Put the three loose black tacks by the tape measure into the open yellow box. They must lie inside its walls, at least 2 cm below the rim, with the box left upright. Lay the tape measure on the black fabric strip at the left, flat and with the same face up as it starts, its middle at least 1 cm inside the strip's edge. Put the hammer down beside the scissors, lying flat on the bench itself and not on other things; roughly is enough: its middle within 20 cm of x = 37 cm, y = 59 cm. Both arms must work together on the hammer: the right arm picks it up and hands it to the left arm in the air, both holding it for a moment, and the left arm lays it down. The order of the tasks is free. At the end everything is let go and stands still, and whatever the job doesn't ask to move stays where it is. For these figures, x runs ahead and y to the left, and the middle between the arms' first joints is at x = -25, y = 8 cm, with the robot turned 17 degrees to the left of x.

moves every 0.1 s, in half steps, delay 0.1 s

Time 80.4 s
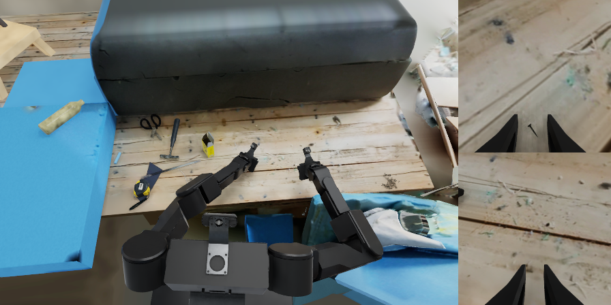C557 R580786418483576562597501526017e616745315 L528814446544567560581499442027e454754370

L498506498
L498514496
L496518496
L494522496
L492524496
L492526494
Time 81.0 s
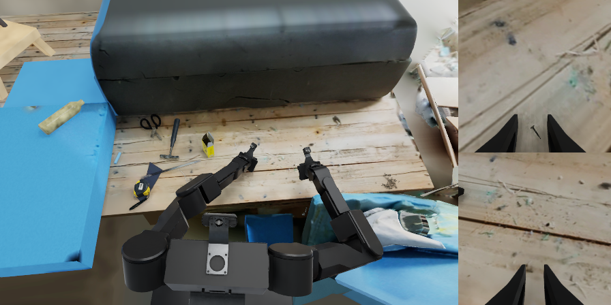C557 R580786418483576562597501526017e616745315 L527815447543566561581500442027e454754370

L498520492498498500495
L502516492498500500495
L504514490498500500492
L502514490498500500492
L504514490496500500492
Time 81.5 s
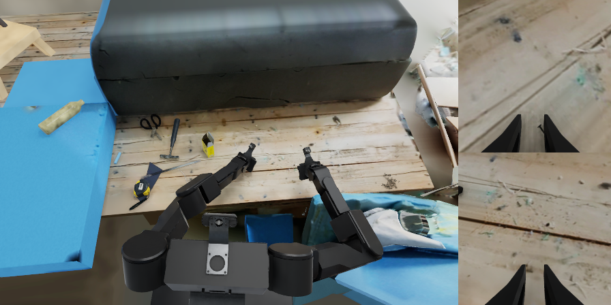C557 R580786418483576562597501526017e616745315 L526815448543566562582500442017e454754370

L504514490496500502493
L504512490498500500494
L502510492498500500495
L498510494498500502495
L498508496498500502495
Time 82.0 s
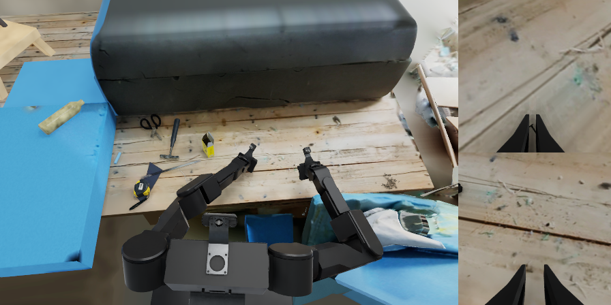C557 R580786418483576562597501526017e616745315 L527816447543566561582500442005e454754369

L498508496498500500495
L496508496
L496508496
L498498496498500502506
L498488496
L500470498
L504452500
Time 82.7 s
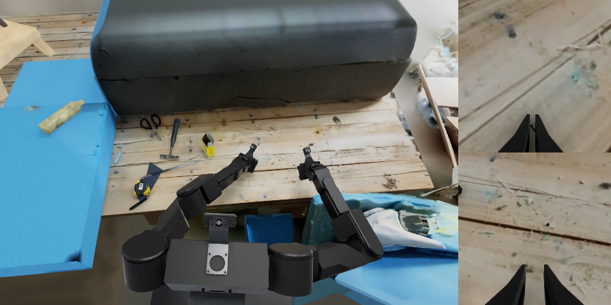C557 R580786418483576562597501526017e616745315 L528815445542569559582499442005e454754369

L500454510506502496500
L501462518508502496500
L497472518506500498500
L497474518506500498500
L497474518506500498500
L497474518506498498500
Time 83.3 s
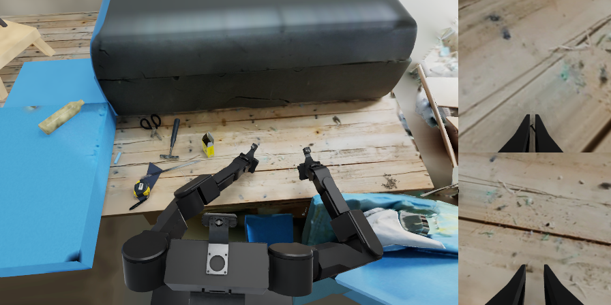C557 R580786418483576562597501526017e616745315 L528813444543569559581498442005e451755369

L495478514
L499480512
L500488508
L500494504
hold
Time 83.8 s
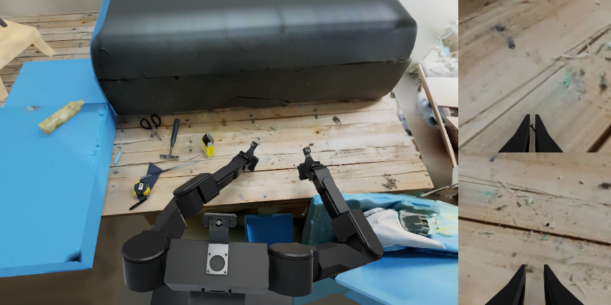C557 R580786418483576562597501526017e616745315 L528810446544567560581499442004e450754370

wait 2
L490488502498502502500
L480476505
L457442516496502504500
L443420521492502506500
L439398529494502504500
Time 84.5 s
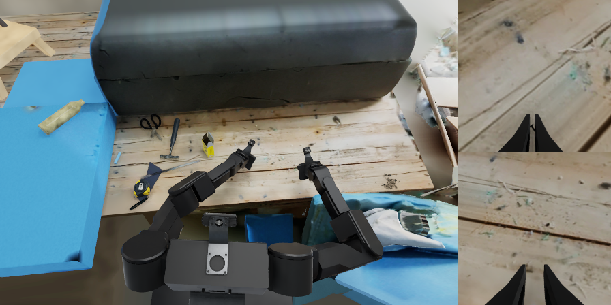C557 R580786418483576562597501526017e616745315 L520804447540573555581500441004e443751372

L441394527494502504500
L443402523492504504500
L439408521492504506500
L425420526490502508500
L417428528490502508500
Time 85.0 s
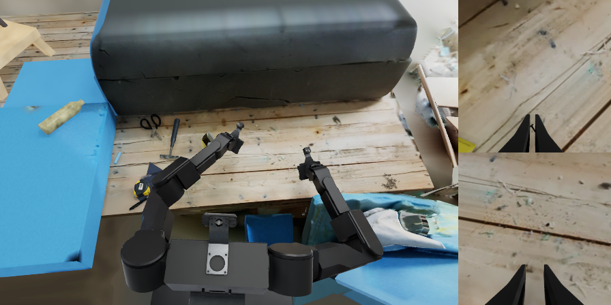C557 R580786418483576562597501526017e616745315 L506784451536580547579500439004e430741377

L415454530490502508500
L421476528488502509500
L425492526488498511500
L423504526488496511500e484484501
L419510526486498509500e486484501
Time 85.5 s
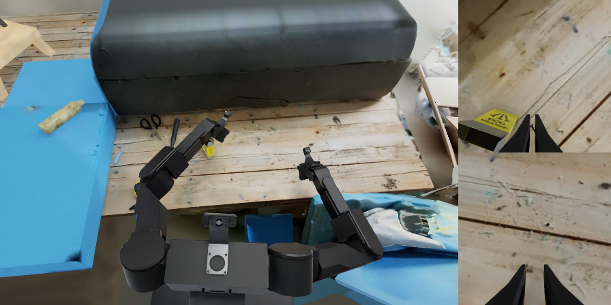C557 R580786418483576562597501526017e616745315 L487775456531588537576501435004e421731379

L419516526486496509500
L423520526488494509500
L437522521492496506500
L451526514492498504500
L464524508492498504500
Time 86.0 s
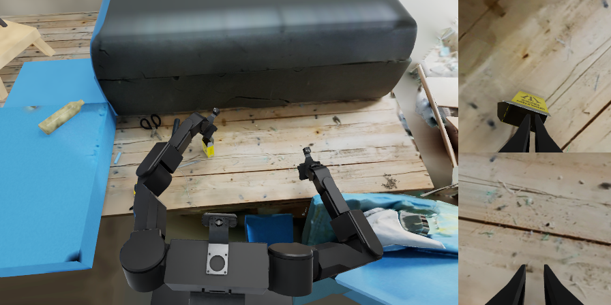C557 R580786418483576562597501526017e616745315 L472780461526592529575500434004e420728380

L476522507496496502500
L492520504
L496522500498500502500
L496524498
L496526498
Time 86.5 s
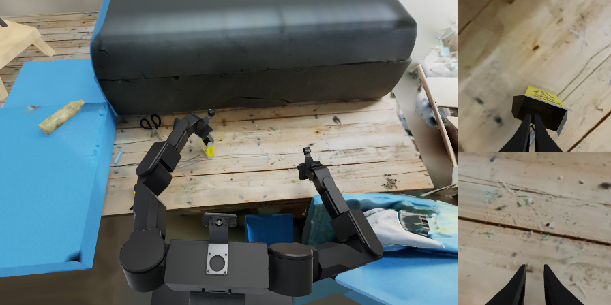C557 R580786418483576562597501526017e616745315 L467783462524593529577499436004e420727380

L502520498
L504520496
L510522496
L512522495
L512520493
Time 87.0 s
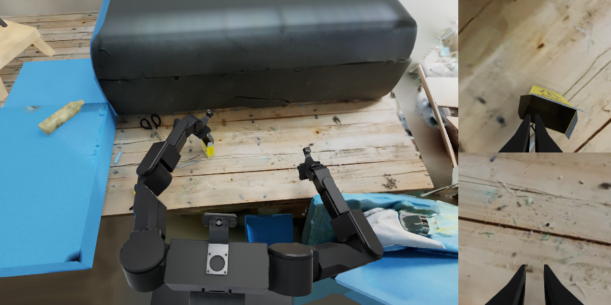C557 R580786418483576562597501526017e616745315 L466785463524593529577500436004e420727380

L510516494
L510514494
L510514494
L510514494
L508512494
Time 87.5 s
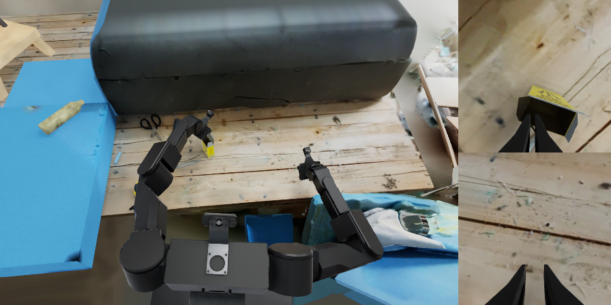C557 R580786418483576562597501526017e616745315 L467786463524593529577500436004e421727381

L504510494
L500506498
hold
hold
hold
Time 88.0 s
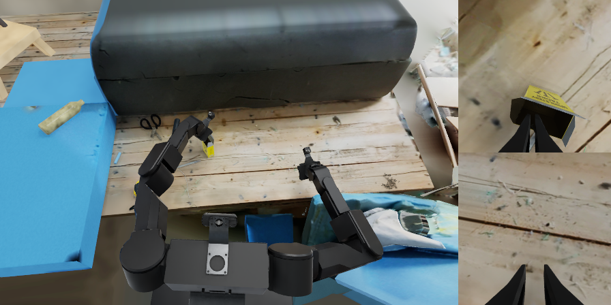C557 R580786418483576562597501526017e616745315 L468788462524593528577499436004e422728380

hold
L500502500
L500504498
L498514496
L498522496
L498528494
L498528496
L500526496
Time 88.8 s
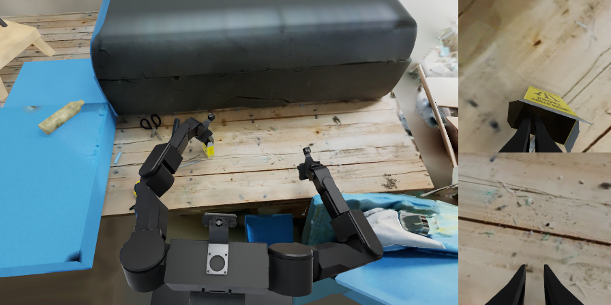C557 R580786418483576562597501526017e616745315 L468791462524593528577500436004e422729380

L498524496
L498520496
L498516498
L498510498
L500506498
